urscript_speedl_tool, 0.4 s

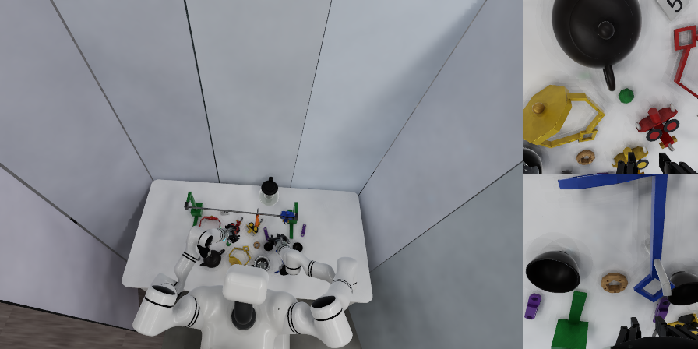R 104 1360 507, -15 77 63, -97 0 -23, 24. L -92 1323 510, 33 86 39, -45 -22 87, 28. Camera 1409, 2 84 54, 100 -3 0

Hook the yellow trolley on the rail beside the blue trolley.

speedl(in_tool([0.001, -0.001, 0.001, 0.00, 0.00, 0.00]), a=5) # right
rq_move(155) # right
speedl(in_tool([-0.043, -0.019, 0.054, 0.07, 0.03, -0.64]), a=5) # left
rq_move(132) # left
